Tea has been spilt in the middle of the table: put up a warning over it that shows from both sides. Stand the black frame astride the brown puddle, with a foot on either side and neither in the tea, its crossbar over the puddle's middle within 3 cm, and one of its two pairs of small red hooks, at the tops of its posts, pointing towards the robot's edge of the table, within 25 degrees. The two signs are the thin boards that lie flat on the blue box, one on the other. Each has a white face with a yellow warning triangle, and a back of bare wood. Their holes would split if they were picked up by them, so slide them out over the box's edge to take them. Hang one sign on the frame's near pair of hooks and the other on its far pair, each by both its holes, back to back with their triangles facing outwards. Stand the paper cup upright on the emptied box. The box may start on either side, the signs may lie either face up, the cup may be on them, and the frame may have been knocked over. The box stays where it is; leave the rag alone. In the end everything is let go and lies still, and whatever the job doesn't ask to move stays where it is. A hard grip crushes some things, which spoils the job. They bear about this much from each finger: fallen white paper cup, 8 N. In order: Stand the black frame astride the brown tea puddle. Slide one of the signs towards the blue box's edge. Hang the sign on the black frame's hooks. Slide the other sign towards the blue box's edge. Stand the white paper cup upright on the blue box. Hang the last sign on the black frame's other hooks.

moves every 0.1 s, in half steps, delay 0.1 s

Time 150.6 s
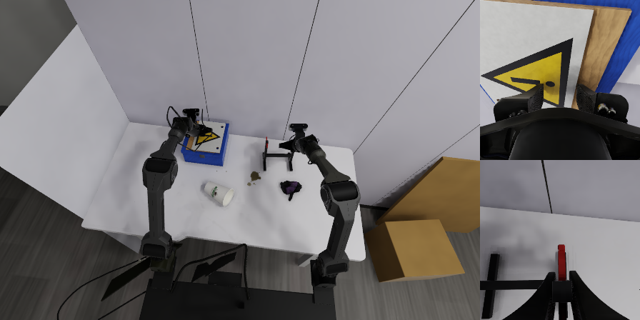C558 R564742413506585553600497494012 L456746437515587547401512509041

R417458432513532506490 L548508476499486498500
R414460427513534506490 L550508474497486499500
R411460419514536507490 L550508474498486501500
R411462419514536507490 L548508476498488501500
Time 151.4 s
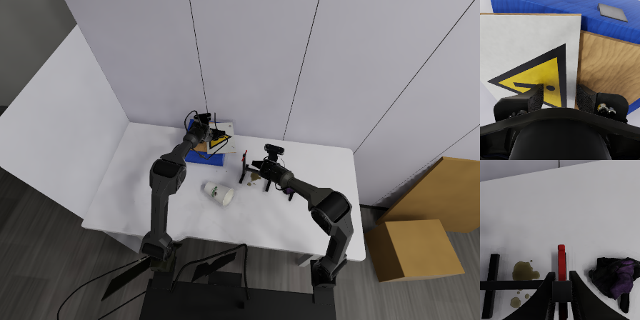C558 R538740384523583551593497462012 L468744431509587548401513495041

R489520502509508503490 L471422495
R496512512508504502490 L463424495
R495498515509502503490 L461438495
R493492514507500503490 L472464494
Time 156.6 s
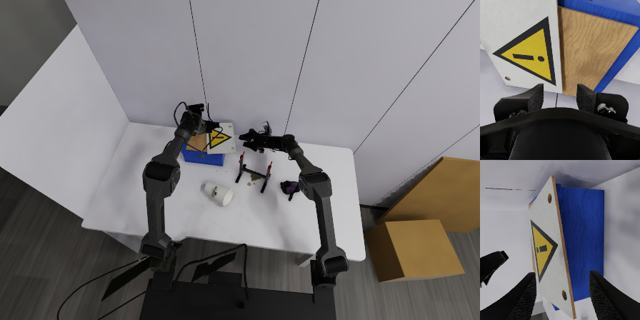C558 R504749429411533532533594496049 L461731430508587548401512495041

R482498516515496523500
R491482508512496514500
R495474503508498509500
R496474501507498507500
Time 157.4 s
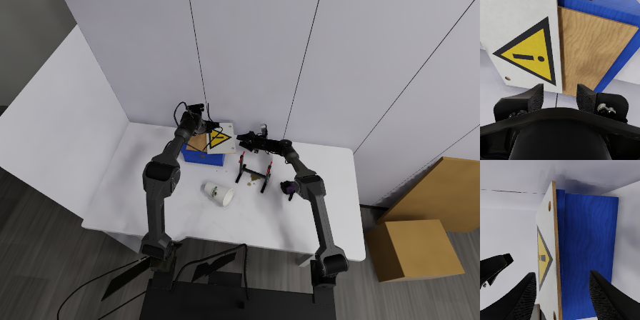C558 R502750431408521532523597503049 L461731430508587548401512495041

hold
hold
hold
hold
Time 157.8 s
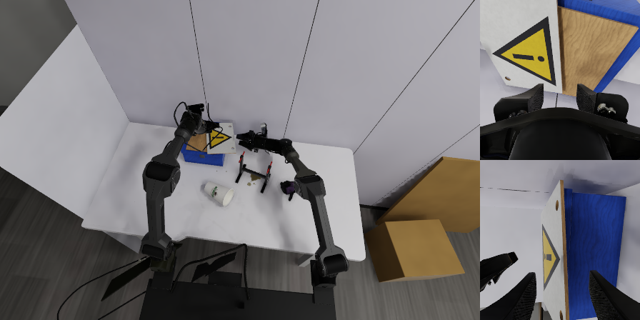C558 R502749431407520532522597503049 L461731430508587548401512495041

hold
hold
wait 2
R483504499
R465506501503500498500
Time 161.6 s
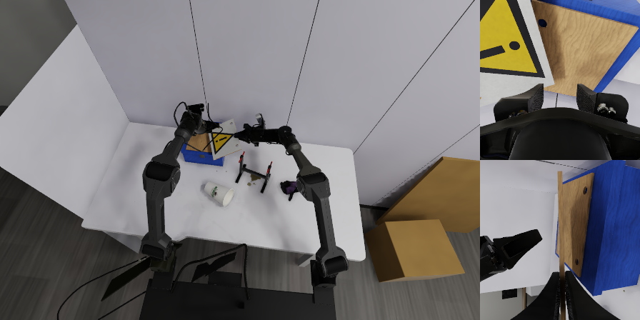C558 R500727417411541519543590509005 L461731430508587548401512495041

R520468334528452436496
R515488347538450437496 L516508518503504505500
R518502364546448439496 L533514536508510512500
R526518390551450443496 L554524560511518521500
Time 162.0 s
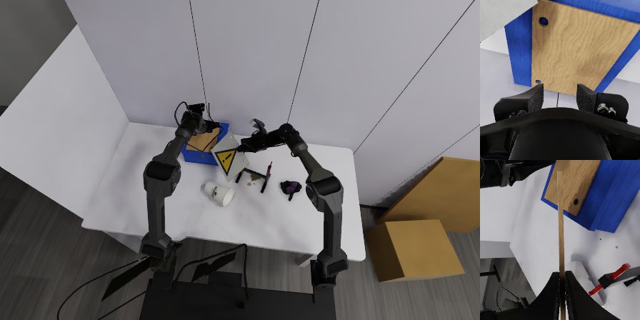C558 R502722392426567507563566541005 L464732433507587549401510497041

R536528409553450446496 L562530577516522528500
R544540436554450448496 L559534579516522528500
R551548454556448447496 L551538571514520529500
R555552474551450450496 L533540550510514522500
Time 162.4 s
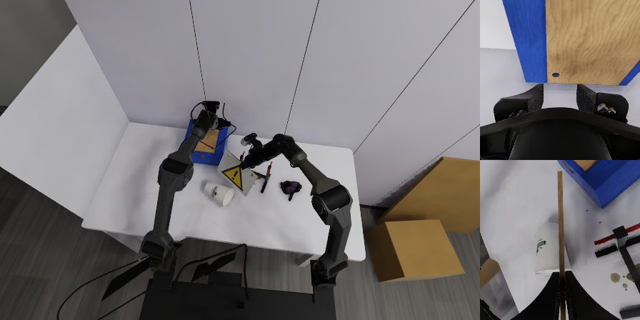C558 R507727378446584509559530575005 L475738446503582556401496510041

R557552484546452453496 L517544530505508516500
R553540508532466465496 L504540514503504508500
R551528527522480476496 L498534508
R538514533513492487496 L498526508
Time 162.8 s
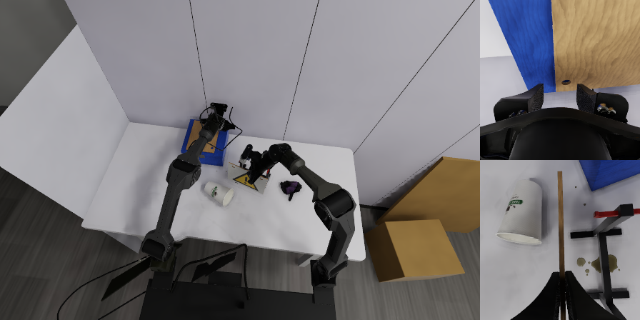C558 R514734378462591515541502591005 L477746449500582558402489514041

R527512527506498494496 L497526507
R520508520 L479520504502494499500
R514504515 L457512504502490499500
R511502510 L443510497500486500500
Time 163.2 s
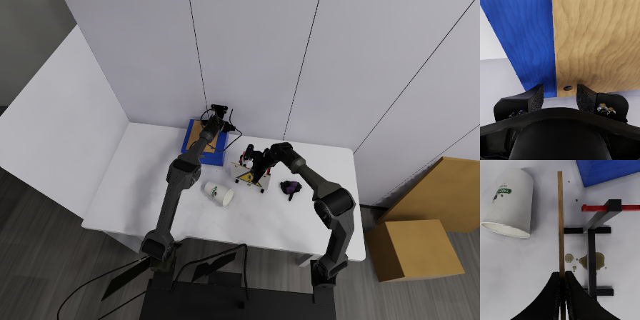C558 R516735379463591516539500592005 L477747450500581559401490514041

R510502508 L433510489498484501500
R510502508 L426512486497482502500
R510502508 L429512482497482502500
R509502506 L430512481497482502500
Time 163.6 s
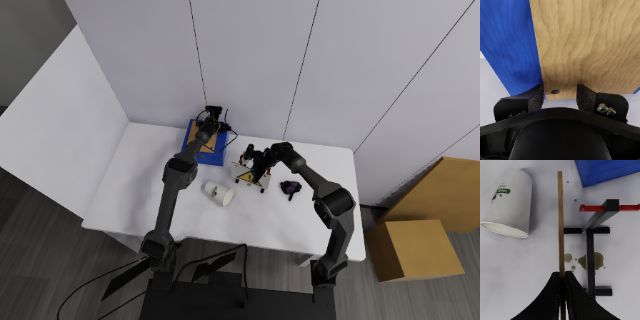C558 R516735380463591517540499592005 L469747448496580559401491505041

R505502504 L430512477497482502500
L430512477497482502500
L430512474495482503500
L433512474495484503500
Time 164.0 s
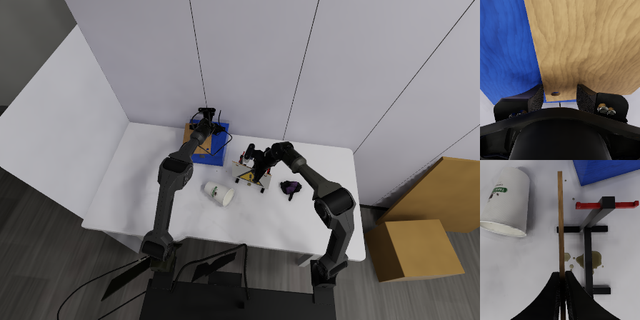C558 R517735380463592517540499592005 L461747445491581559400491497041

L436512475497484502500
L451492480497488502500
L466470484497492502500
L477448476
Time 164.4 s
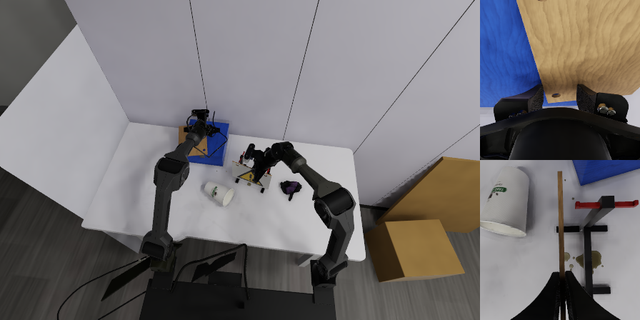C558 R517735380463592517540499592005 L456747442488581557401490493041

L488428470
L489426469
L490436466
L492464474
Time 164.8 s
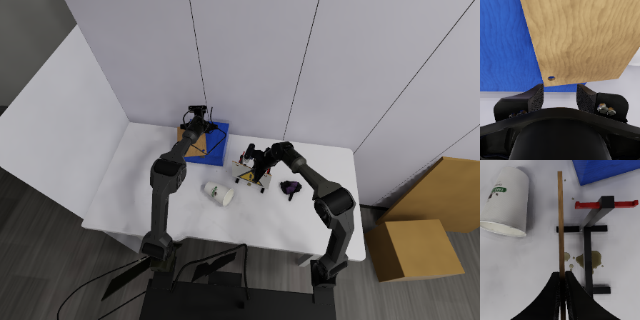C558 R517735380463592517540499592005 L454735438486581557401490491041

L495484482
L500494488
L498496489
L499496491
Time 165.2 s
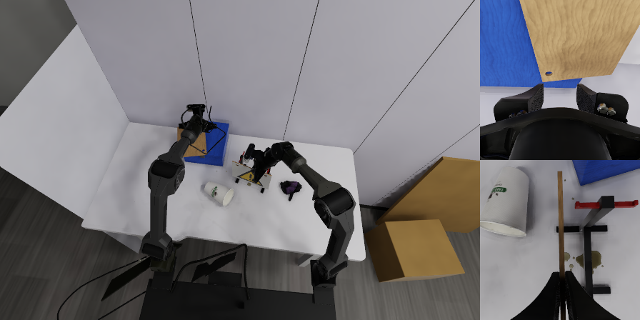C558 R517735380463592517540499592005 L454735437486581557401489491041

L499496491
L498494494
L501496497
hold
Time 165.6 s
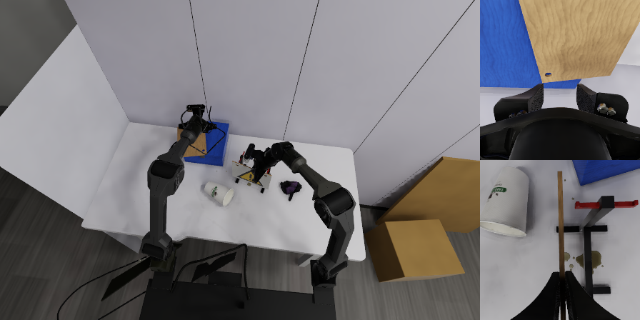C558 R517735380463592517540499592005 L453734437486581557401490491041

hold
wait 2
R503498505 L503496483498514508500
R507498510 L510494467495526515500
R510498512498500501496 L519494437493548526507
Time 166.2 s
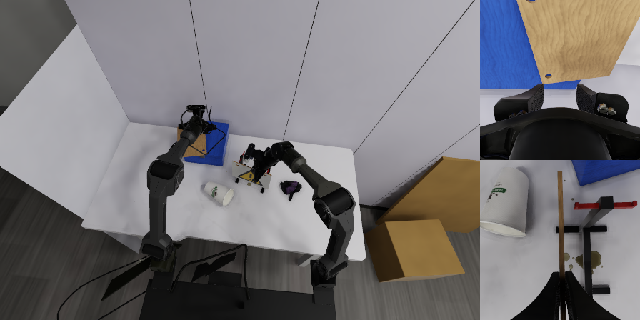C558 R517735382463591518541499591005 L454734432486583555401484500043

R512500511 L530494418493564533507
R509502506 L540500400491576537511
R503504501 L545506394491580537508
R503506501 L548516390488582536511
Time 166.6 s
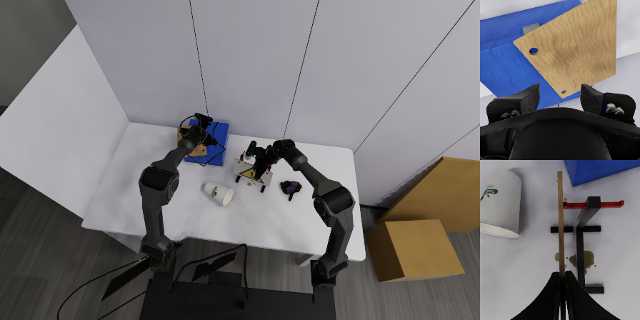C558 R518735384463591518541499591005 L459734416491584553412469535055

R503508501 L552524385487580535507
R503508501 L555534383485580531510
R503506501 L557538382484580530508
R503504505 L557540386482580531512
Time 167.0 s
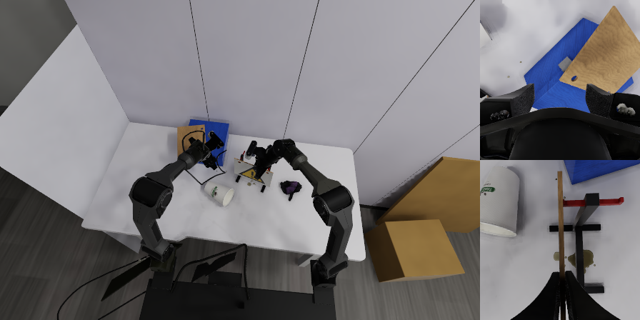C558 R519736384464591517541499591005 L467739395498589546445461574069

R507504510 L557540389482580531508
R508504512 L554538396480578532511
R508506512 L548538397480578535508
R503504505 L542534408478576536512
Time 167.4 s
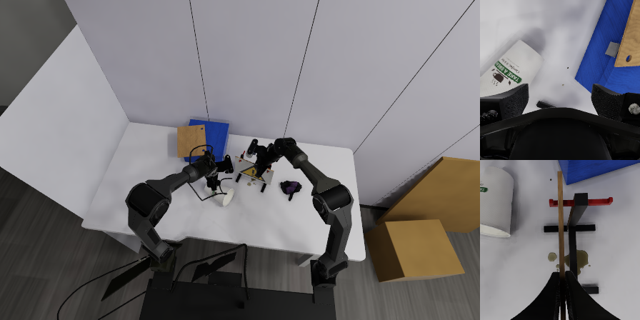C558 R521736388464591518542498591005 L477745375501594534498466594086

L542532418479576538509
R497500492 L537526433481570536509
R498500489 L536526445482566535505
R498500489 L528520463485550529505
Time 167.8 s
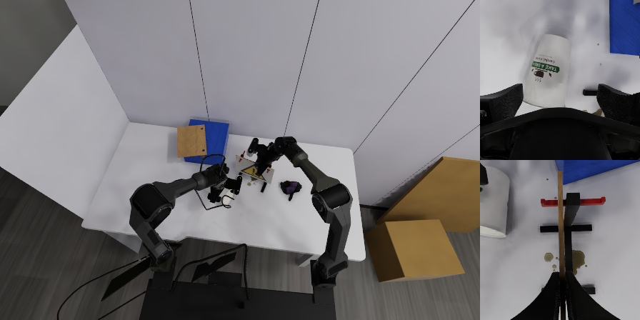C558 R521737388463591518541499591005 L484748364495596526541478589097

R497500492 L521516474488538522500
R499500496 L511512488492520513500
L504510495495508508500
L502510499
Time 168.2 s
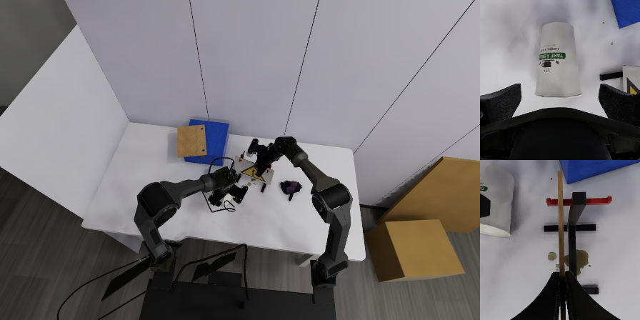C558 R520737387463591516541500591005 L486748361493597524553484584099

L503510501
L501510502
L501508502
L500506500
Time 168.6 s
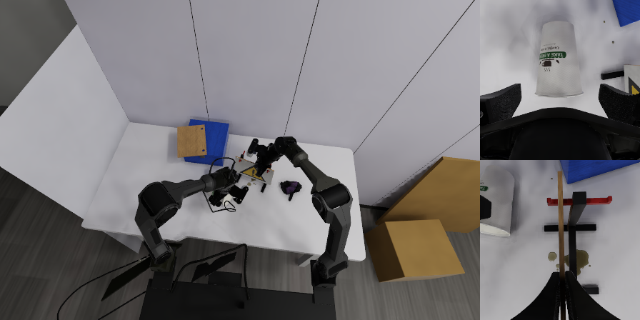C558 R520737387463591516541500591005 L486749361492597523553485584099

hold
hold
hold
hold
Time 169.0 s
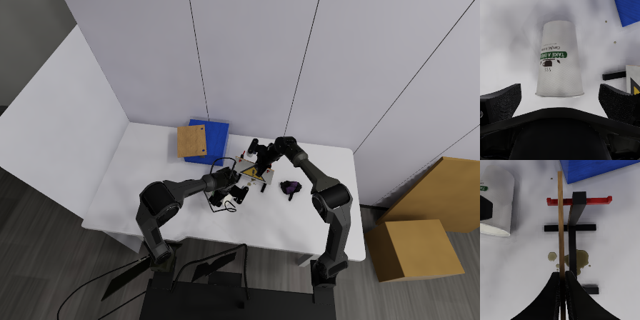C558 R520737387463591516541500591005 L486750361491597523552485584099

hold
R500500500501500502520 L495516508
R500500500501500502520 L490534514
R500500500500500500513 L488552518
L487562520500498500500
L487568520
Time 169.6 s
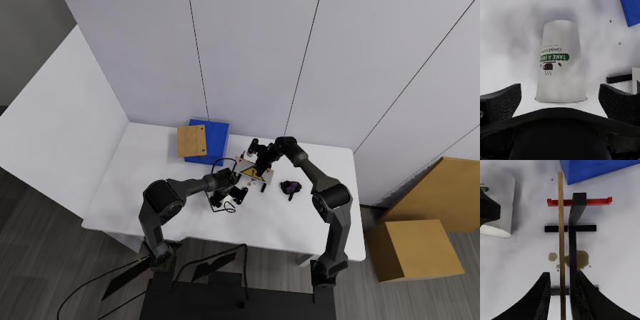C558 R520737387462591516541501591022 L484758363490597521552487585099

L490568521
R511478495500500500516 L492558517
R522454490500500500516 L493550514
R527440487500500500519 L495530510
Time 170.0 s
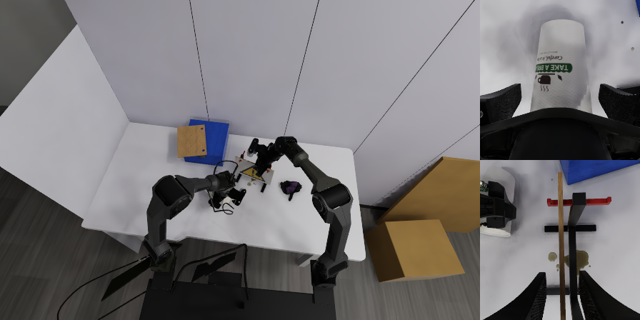C558 R522733387462591517541500591040 L483766365489597521551487585099

R527436487502500499512 L494516506
R518456491502500499506 L495506503501502497495
R511478495 L495504503502500499495
R506490498 L495504503502500499495
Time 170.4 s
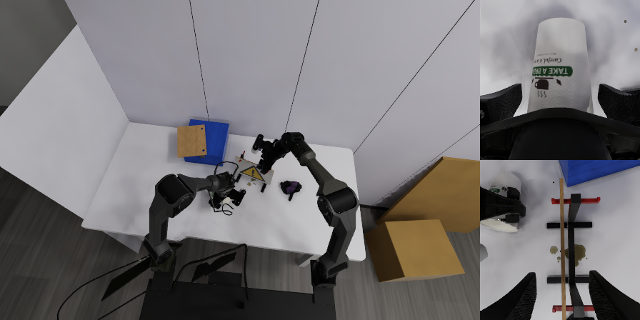C558 R524727385462591517540500591049 L483767365490597521551487585094

R504496499 L495504503502500499495
R504496499 L495504503501502497495
R504496499 L497502502500500500495
R504496499 L498500501500502500495
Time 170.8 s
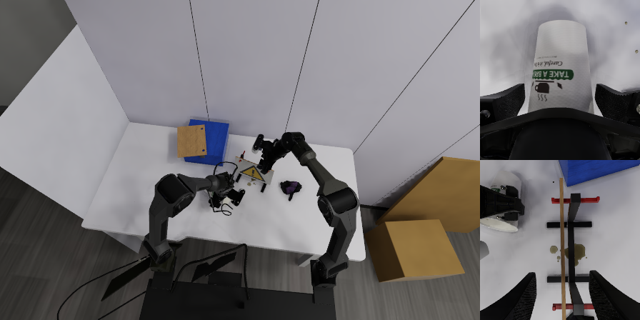C558 R525727385462591517540500591049 L483768366490597522551486585087

R503496501 L500498500500500500495
R500496500 L500498500500502500495
L500498500500500500495
L500498500500500500495
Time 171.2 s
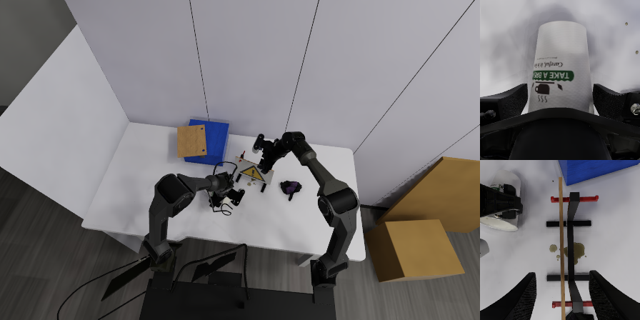C558 R525726385462591517541500591049 L483768366490597522551486585080

L500498500500500500495
L500498500500500500495
hold
hold
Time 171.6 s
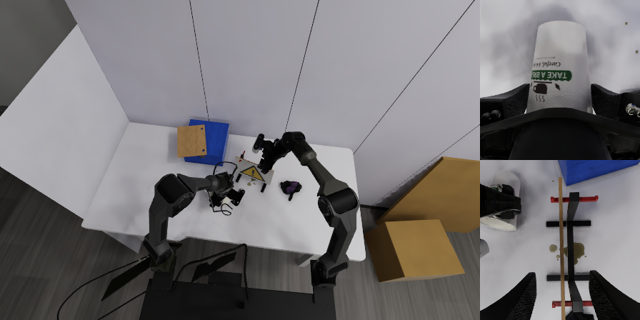C558 R525726385462591517541500591049 L483768366490597522551486585076

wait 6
L501474502
L500450500502498499500
L492420513505488492500
L484404523508478487500
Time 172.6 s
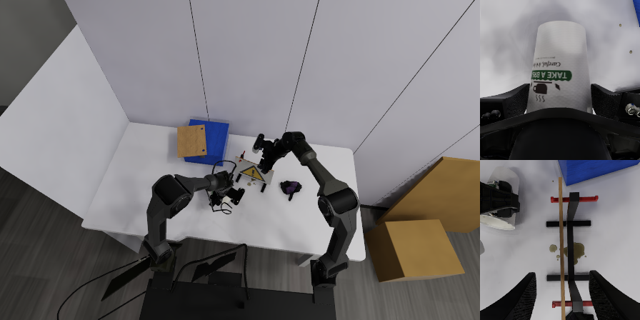C558 R525726385462591517541500591049 L483762366491597523551484585076

L464396540517460475500
L445394555525446465500
L432402564530436459500
L425414564532432458500
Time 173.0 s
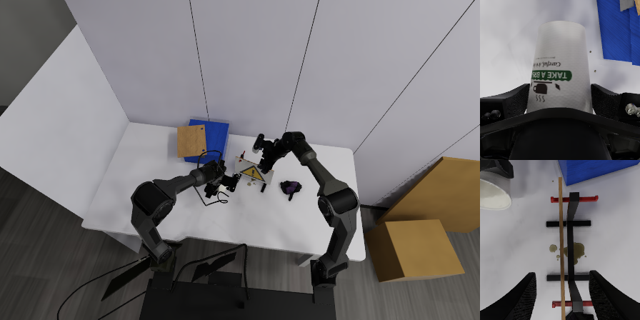C558 R525726385462591517541500591049 L473743376500593536519464592076

R477494501498512508500 L426424565534432456500
R452490503499524517500 L426428565535432455500
R415482505499544534500 L425432568538434456500
R385476503497558547500 L423434569540436455500
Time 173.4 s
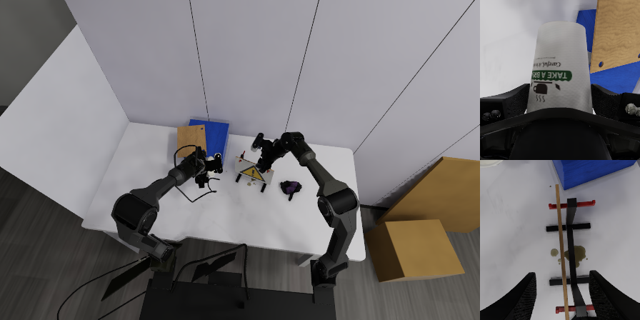C558 R520725386459589522551502586049 L461732386503585552479450584076

R370484502489566557500 L423438572542438451500
R364490500486568562500 L423442572543440448500
R365502502482568564500 L423446572540444445500
R365512505481566565500 L424448574540448440500
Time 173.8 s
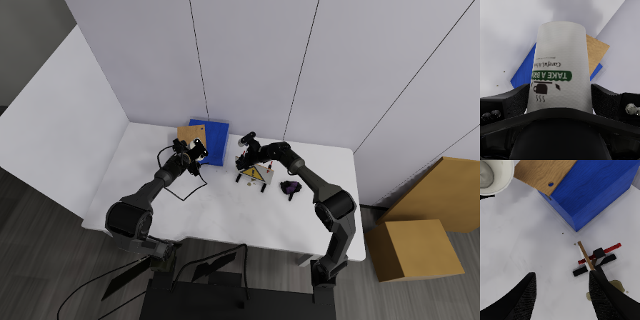C558 R499722386444575536574526562049 L447724397501571571439444557076

R368530510479564566500 L421452573539454436500
R370546513476562566500 L419458574537458433500
R374556520477560567500 L412468570536464434500
R417544516483542547500 L437482550524478449500
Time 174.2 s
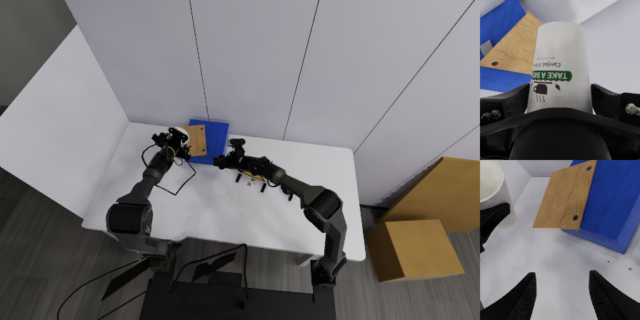C558 R475728387435556552574562526049 L430716410500552586409464522076

R419544522487540546500 L430480550523480444500
R409544533489542557500 L422478546523484447500
R391550542491550570500 L405470545525482443500
R389558542493546581500 L419474534522486452500
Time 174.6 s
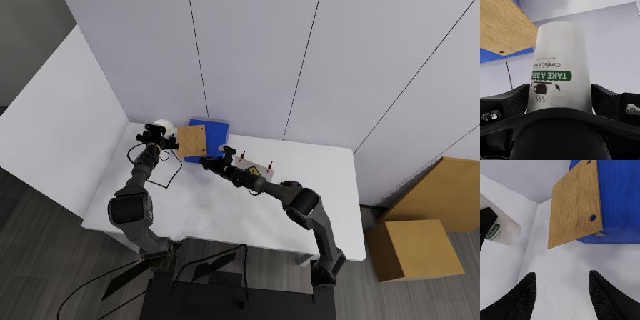C558 R462735392434541563558581507049 L417714416502542591401486508076

R395560544500540581500 L442478524516492463500
R421554540502532580500 L472486516510498479500
R440548532505524573500 L492492510507502488500
R462536518506516556500 L503496508504502495500
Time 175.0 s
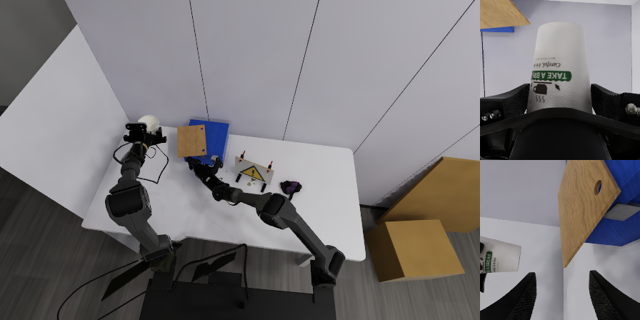C558 R446746399437514576519598497049 L408712418502536593400499503076

R477524508507510543500 L504496507
R488512500506504524500 L504498507
R495502496506502513500 L503498508
R497500495505500504500 L502498506
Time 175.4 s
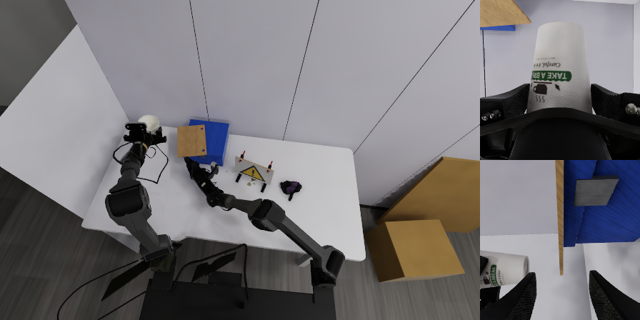C558 R444749400439502579500600498049 L409712418503536593400500503076

R497500495 L501496504
R497502495 L499496503
R497504495
R498506494
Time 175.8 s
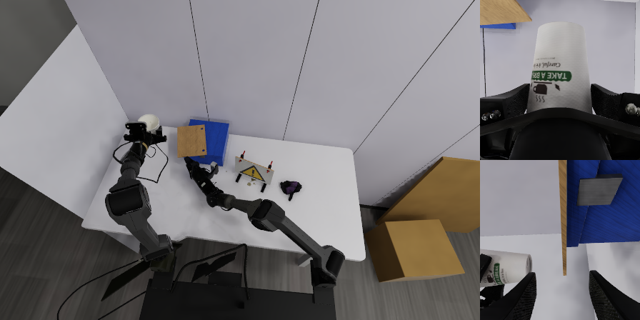C558 R443749400439500579499600499049 L409711419504535594400500504076

R498504497
hold
hold
hold
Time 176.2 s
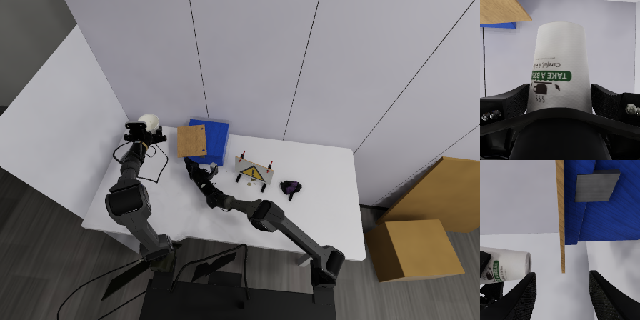C558 R443749400439500579499600500049 L409711419504535594400501504076

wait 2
R500500519502502499500
R498500537
R496502545
R497506547495502496500
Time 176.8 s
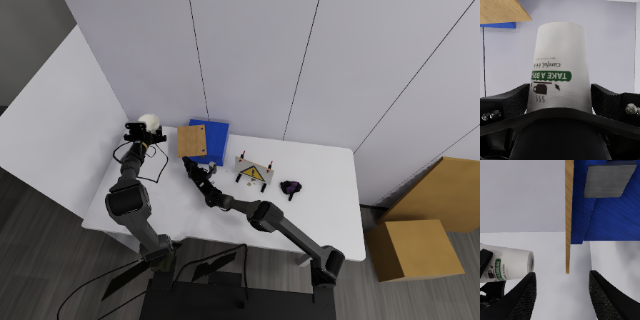C558 R440748402438497579499600503049 L409711419504535594400501504076

R500510548495504496500
R500512543493504497500
R502512529493502497500
R505514518493500497500
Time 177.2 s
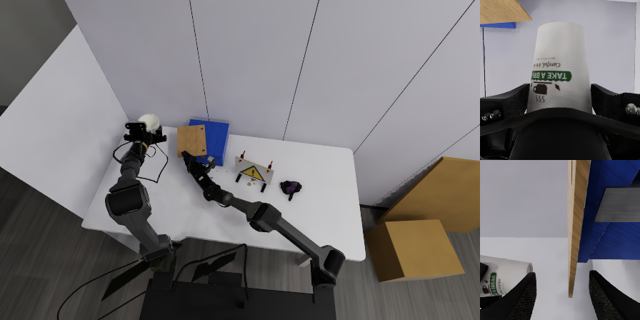C558 R440748408440498580500600503049 L409711419504535594400501504076

R504512509494500499460
R505510508496500501460
R505508508497500499465
R505508508496500501484
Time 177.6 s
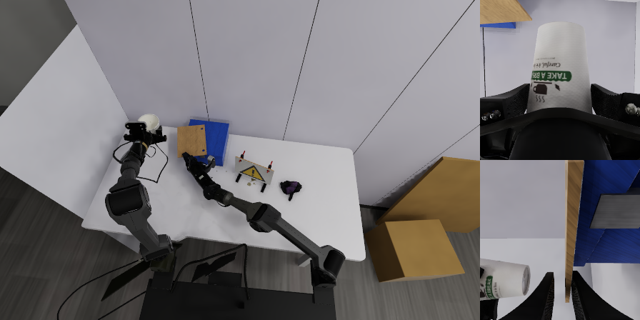C558 R440749409440499580501600502005 L409711419504535594400501504076

R504504507
R503498505
hold
R502498503
